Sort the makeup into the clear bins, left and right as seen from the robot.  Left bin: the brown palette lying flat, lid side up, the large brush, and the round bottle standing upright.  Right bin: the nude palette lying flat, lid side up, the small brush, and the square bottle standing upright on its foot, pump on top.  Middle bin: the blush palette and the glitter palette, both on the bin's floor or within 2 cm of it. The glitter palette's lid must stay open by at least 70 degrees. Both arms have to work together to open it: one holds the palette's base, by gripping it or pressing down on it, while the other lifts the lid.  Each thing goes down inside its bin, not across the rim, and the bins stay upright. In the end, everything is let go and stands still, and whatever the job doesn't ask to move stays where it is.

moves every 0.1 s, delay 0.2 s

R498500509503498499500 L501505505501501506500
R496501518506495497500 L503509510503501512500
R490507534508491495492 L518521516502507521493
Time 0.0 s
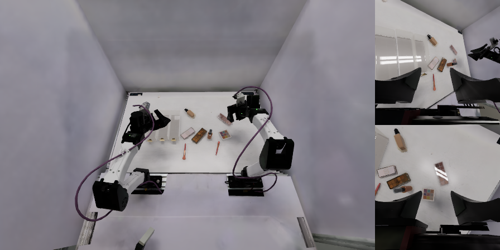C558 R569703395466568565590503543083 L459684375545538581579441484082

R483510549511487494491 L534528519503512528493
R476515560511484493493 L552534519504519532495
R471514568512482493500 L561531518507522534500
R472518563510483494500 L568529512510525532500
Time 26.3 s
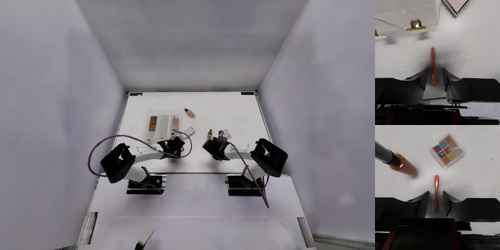C558 R546739356523564573595500469041 L472740345508586550599499485040

R502507497498500499480 L493507496498500503479
R502507496 L493507495498501503500
R502506496 L493507495498500503500
R502506496 L493507495498500503500
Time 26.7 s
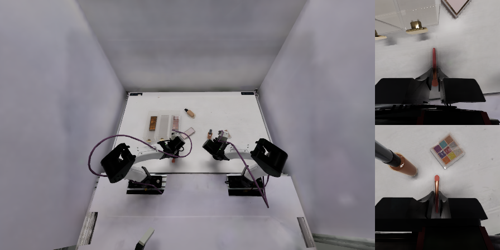C558 R546739356523564573595500469014 L472740345508586550599500485014

R502506496 L493507495498500503500
R502506496498500499494 L493507495498500503494
R502506496498500499494 L493507495498500503494
R502506496 L493507495498500503500
R502506495 L492507495498500503500
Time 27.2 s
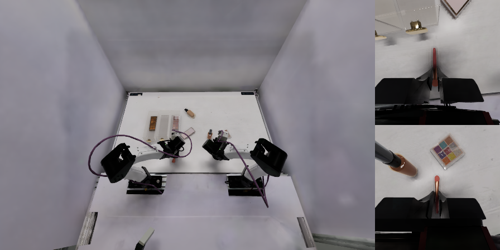C558 R546739356524564573595500469011 L472740345508586550599499485011

R501506495 L492507495498500503500
R502506495 L492507495498500503500
R502506496498500499492 L492507495498500503491
R502506496498500499492 L492507495498500503491
R501506495498500500493 L492507495498500503492
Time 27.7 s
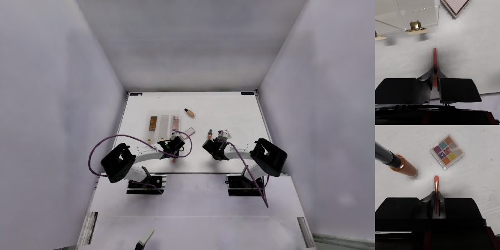C558 R546739356524564573595500469009 L472740345509586550599499485009

R501506495498500500493 L492507495498500503492
R501506495498499500493 L492507495498500503492
R503500494498498499493 L490501493497501504492
R506494492497498498493 L487495491497501505492
R512480488498496497493 L480479485498502505492
R518467484498495496493 L473464479498504505492
R515444487502495499493 L474441483500505501492
R511431490504496500493 L479427489501507499492
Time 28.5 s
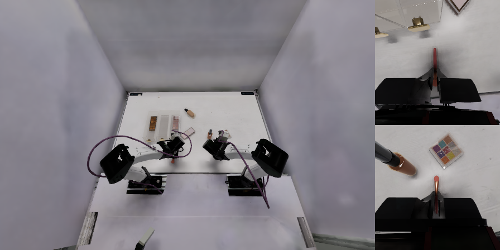C558 R547737355523565573595500470008 L470738343507587549599501484009

R502424495503496498493 L482421504499507500492
R495423498502495495493 L483423513496509502492
R485424505501494492493 L481435533496509503492
R477425510501493490493 L482443548498509502492
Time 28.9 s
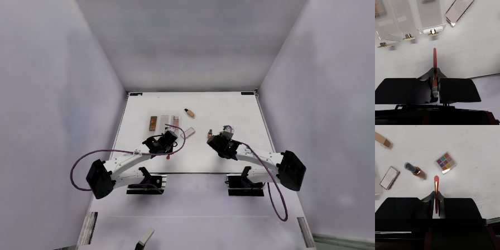C558 R546716355516562577596510473008 L465716345512583554598498482009

R463430521502492490493 L474461566500507502492
R454435528503492491493 L468471579502505501492
R448448533504492492493 L461490583503503500492
R444457536505492493493 L459501584504501499492
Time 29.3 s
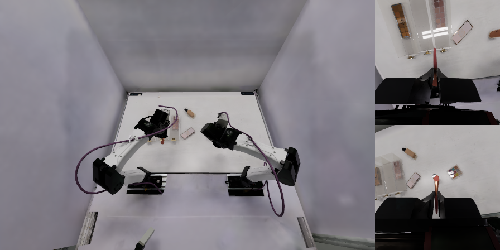C558 R535695359511560579597511478008 L459700360510584553599499484009

R438472540505492494493 L460513579505501499492
R433483544506492494493 L461518576506501499492
R431499546506492495493 L464523568506500498492
R431511547506493496493 L467526561505499498492
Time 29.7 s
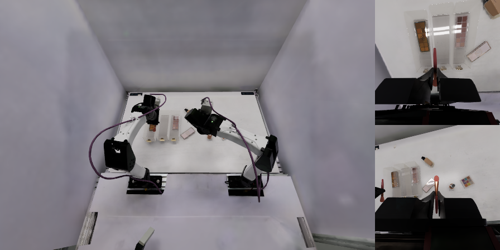C558 R514681372506558582598510486008 L442704384503587549600502492009

R436520544506493497493 L477520544503499498492
R440524541506494498493 L487513529502499498492
R445531538506494499493 L497499518503500497492
R448536537505495499493 L502489513505501497492
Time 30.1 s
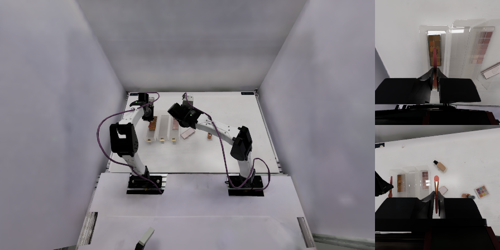C558 R491689388504556583600504492008 L427719400498589545600503498009

R456540533504496498493 L505485513506502497492
R463541530503497498493 L507486511506502497492
R476532521502498497493 L507487510505502497492
R485522515502499498493 L506487510505502498492
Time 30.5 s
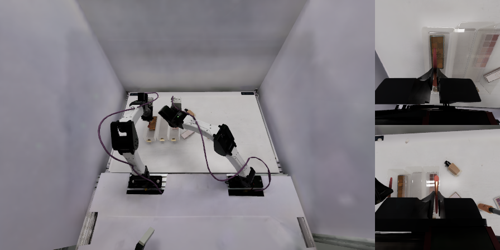C558 R475706398502555584600501496008 L426721401498590544600502499009

R492504509 L505488509505502498492
R496491506503500501493 L503491506504502499492
R497484505503499502493 L502495502
R497484505504499502493 L501496501
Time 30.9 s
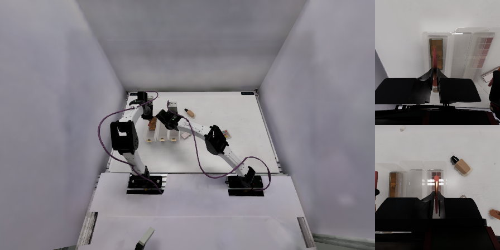C558 R471718401504556582600497498008 L427719404500588547600501499009

R499488504 L500496500
R499489503 L500497500
R500490503 L499497499
R501491502 L500497499
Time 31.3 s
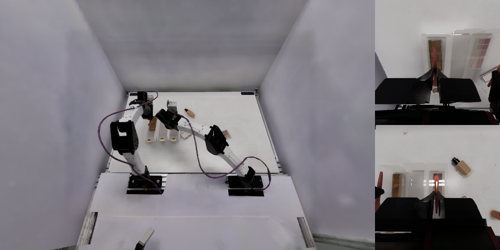C558 R470717402502555583600498498008 L427719404501588547600500498009

R502492501 L500497499
R502492501 L500497499
R502493501
R503493500
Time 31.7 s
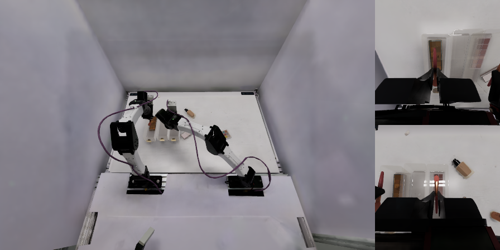C558 R469716402502555584600498499008 L427718404501588548600500497009

R503494500 L500502499
R503494500 L500502499
R502493500 L500502499
R501492501 L500502499
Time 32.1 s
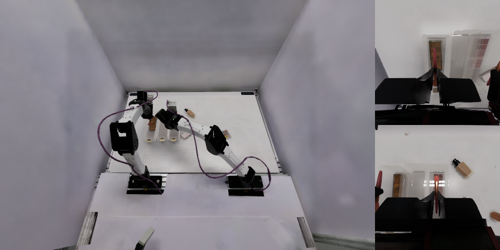C558 R469716402502555584600498499008 L427717404501587549600500497009

R500493501 L500502499
R500496501 L500502499
L500502499
L500502499
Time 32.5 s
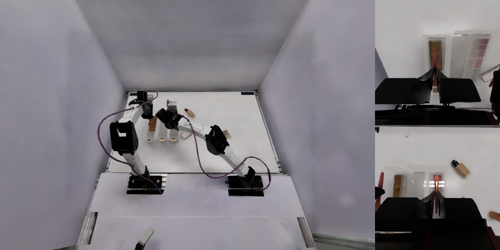C558 R470715402502554584600498499008 L427717404501587549600500497009

L500502499
L500502499
L500502499
hold
L500502499
R495501503501500502493 L500502499
R490502505503500505493 L500502499
R488511507503499506493
R488523507503499506493
R494538504501499502493 L500502499
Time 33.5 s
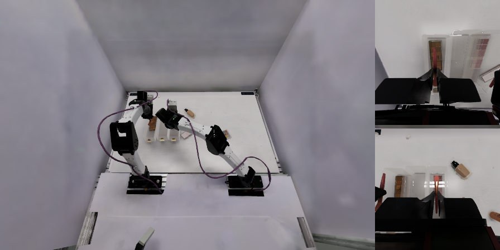C558 R469714403501553585600500499008 L427717404501587549600500497009

R499549500 L500502499
R502546498498499497493 L500504502
R503543497497499496493 L499506506501500500492
R504535497497499496493 L499513515505501500492
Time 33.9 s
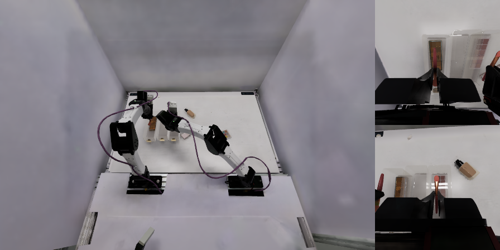C558 R468719404500551586600503499008 L427717404501587549600500497009

R505534496496499495493 L498521523508501500492
R506534495496499494493 L498535519506501500492
R505530496496499495493 L498545512503500500492
R504528496496499495515 L498545503499500500492
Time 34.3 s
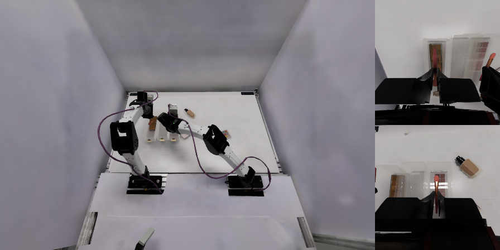C558 R469724404500551586600503499008 L427718406501585552600501497009

R504528496496499495515 L498540498497500499492
R503528496496499495513 L498528497497500499492
R503527496496499495500 L498522495496500499492
R503520496497499497500 L499515496
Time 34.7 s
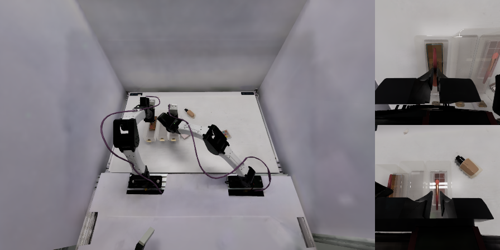C558 R469724404500551586600502498021 L427731406501586551600501497009

R503511496498499498500 L500512498
R502488496500499501500 L500510498498500499514
R500463497502499505500 L499510498498500499514
R508448493501497505500 L499510498498500499513
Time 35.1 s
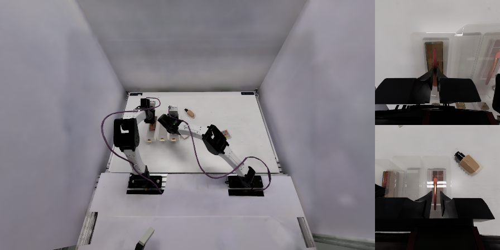C558 R470728403502553585600499498022 L427734405501587549600501497009

R517435488499496503500 L499510499
R538436480493495498500 L500503495497500499500
R553443475487494494500 L501495491495500499500
R570461469482493489500 L501475483492501500500
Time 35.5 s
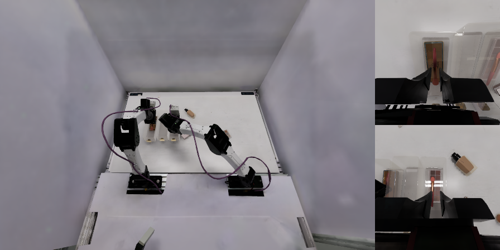C558 R474722401501554584600499500022 L427735405501587549600501497022

R579476465478492486500 L502457475488502500500
R581485462475490487500 L510442479492507500500
R578485461474489489500 L518430490499513500500
R578482460474488492500 L539437493505523500540
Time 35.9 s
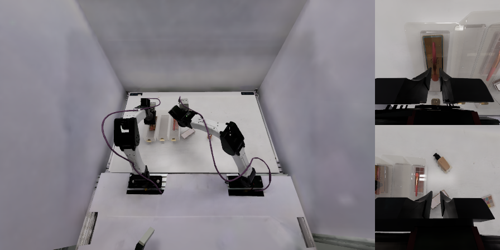C558 R491710396503563578600492503022 L427734402501590543600500497022

R578479459475488495500 L561449492507532500540
R577479459476487497500 L582467483506540501531
R575480459476487500500 L590477477504543501500
R571481460477486502500 L592482470503544501500
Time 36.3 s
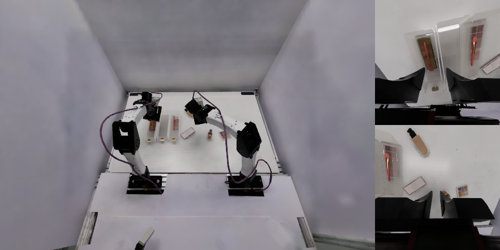C558 R519706388507580560598483512022 L438719401509590543597501477061

R569484459477485504500 L592486465501545501500
R567485459479485506500 L590485464501544500500
R566485460480486509500 L589483466502544500500
R563484465484490510500 L588481470503543499500
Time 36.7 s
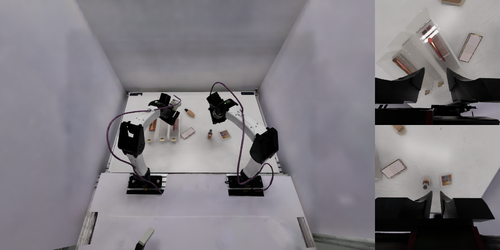C558 R541700382504588547597486519022 L463717395524589538581503441062

R559484471487494510500 L587484472502543499500
R545486481493500508500 L585490469500542500500
R533487491498505506500 L583494467499541500500
R513487496501503505500 L573498470499535501500
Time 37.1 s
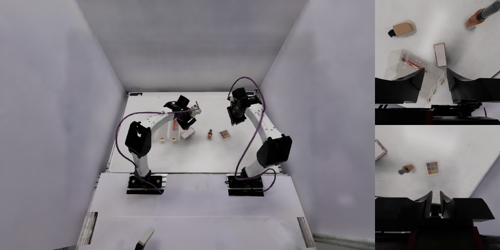C558 R566696375498594534597494522022 L491714386539588527548505413062

R500486498503500504500 L563501474498529501500
R493486497503498504500 L541504483498517501500
R491486497503497504500 L524504491498508501500
R491486497503498504500 L509500494498503500500
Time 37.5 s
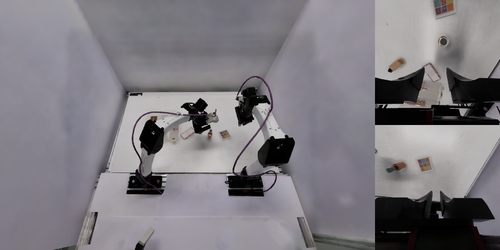C558 R577696374499595530599496515022 L516715378546588512513506401062

R491486497503498504500 L505494497
R492488498503498504500 L505490497
R494492498502498503500 L505490497
R496497499 L505490497
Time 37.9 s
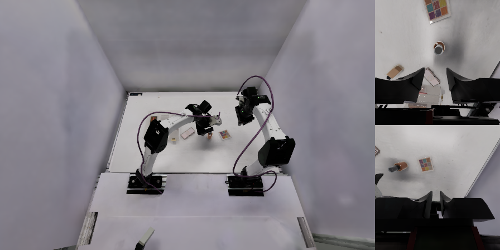C558 R576694373497595532599498516022 L521719376545589507507505400062

R498501499 L505490497
R499502500 L504491497
R500503501 L502494496
R501503501 L501498495
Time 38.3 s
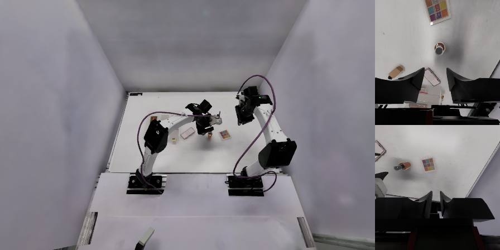C558 R574692373494594533598500517022 L522717377546589508507505400062

R501503502 L500500496
R501502501
R501502501
R501503501
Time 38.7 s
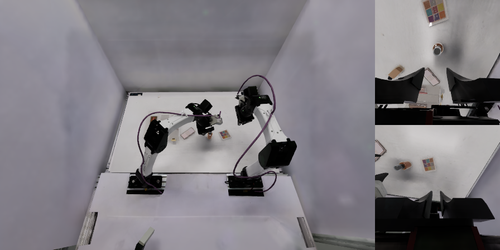C558 R574692373494594533598500518022 L523717376546589506506504400062

R501502501
R501502501
R501502501
R501502501
R501502501
R501502501
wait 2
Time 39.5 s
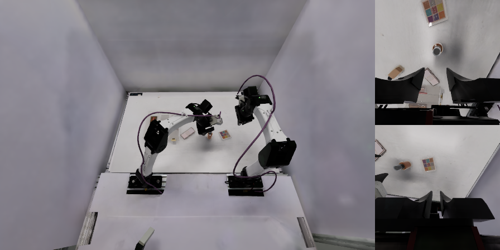C558 R574692373494594533598500518022 L523717375546589506506504400062

hold
R507500497499506500500 L502499501
R514500494499512500500 L504500501
R531499487498523500500 L510505501499500500500
R547497480498532500500 L517511501
R562496472498539500500 L523522500498502502500
R568493465499542499500 L525535497496503504500
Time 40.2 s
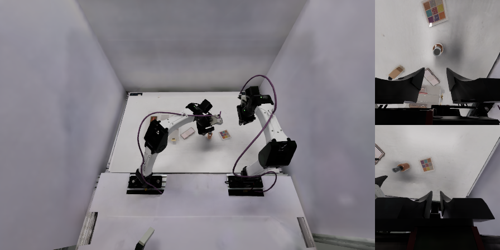C558 R579693373497595533600500508022 L524716376547588507505504400062

R564491465500540499500 L523539497496503505500
R558491467500536499500 L518539497496502505500
R541494475499526500500 L512531498496501504500
R528496481499517500500 L510524500497500503500
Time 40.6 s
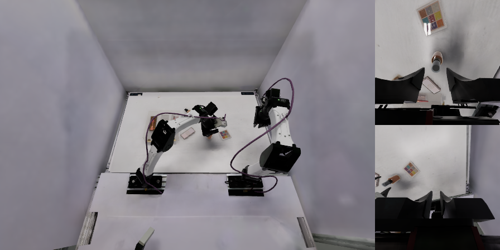C558 R600691366511594532595500469022 L531725376544590503501502400062

R512495487500509500500 L507516501
R504495492500505500500 L505513499
R500495493500504500500 L502509497
R499495494500503500500 L502507497
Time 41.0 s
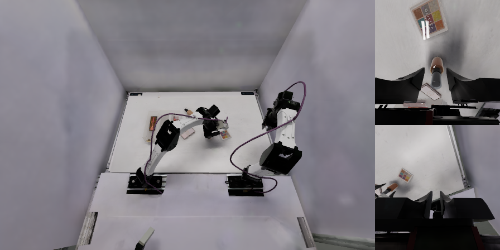C558 R610691362516594529588500453022 L533731376542591500500500400062

R499495494500503500500 L502507498499500501460
R500495494500503500500 L502507498499499501460
R500495494 L502507498499499501460
R500495496 L501507498499499501468
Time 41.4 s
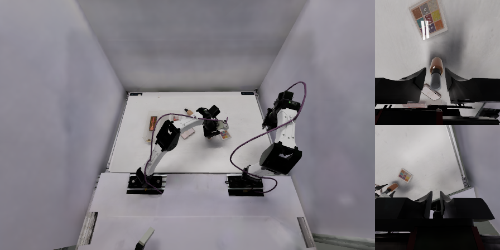C558 R610691362516595528588500452022 L534732376542591500500500400043

R500495497 L501507498499499501468
R500496499 L501506498499499501468
R501497500 L501506499
L501506499
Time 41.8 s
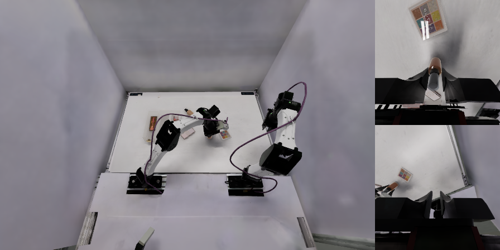C558 R609690360516595528587500451022 L534732376542591500500500400034

L500506499
L498506499
L498506499
L498506499
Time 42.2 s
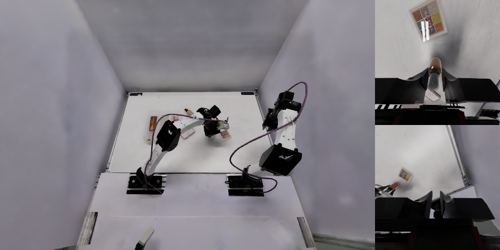C558 R609690360517594529587500451022 L535732376543590500501500400034

L496499497499500502490
L494493496498500503490
L489475492497499504490
L483457489496497505490
L477442498498492503490
L475430511502487499490
L461431530505480496490
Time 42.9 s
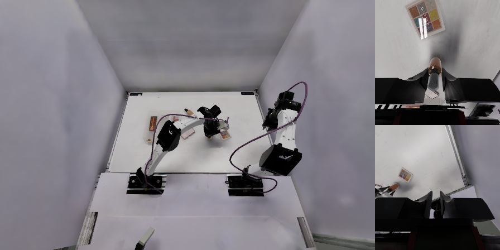C558 R609690360517594529587500451022 L533731374540592498501497400034

L447432543507474495490
L428432551508468495490
L416433551508465495490
L409441540507464496490
